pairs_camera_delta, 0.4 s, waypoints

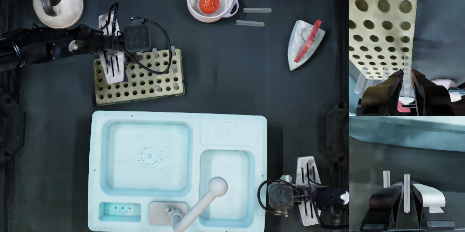R 265 172 856, -34 6 94, -6 -100 4, 9. L -86 -150 822, 53 -5 85, -14 -99 3, 8. Camera 875, 0 -4 -100

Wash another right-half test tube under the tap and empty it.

R: position x=+6 y=-4 z=-11 rotation rx=+0.5 ry=+0.3 rz=-0.2 grip=-9 | L: position x=+0 y=+0 z=+0 rotation rx=+0.0 ry=-0.1 rz=+0.1 grip=+13
